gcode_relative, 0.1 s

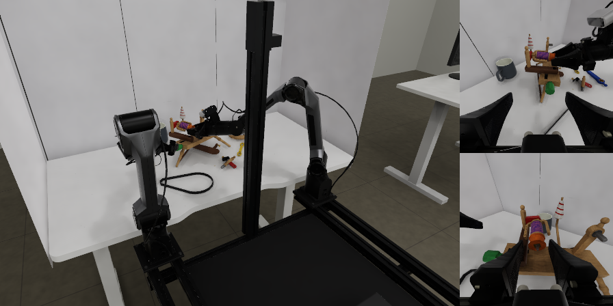R 391 20 145, 80 54 -26, 56 -83 -1, 44. L 331 166 139, 65 -64 -41, -71 -71 -1, 100. Camera -711 420 705, 77 -40 -50, -46 -89 0

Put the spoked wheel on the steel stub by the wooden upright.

T1 G91 G1 X-1.6 Y-1.2 Z0.6 A0.0 B0.0 C0.0 S44.9
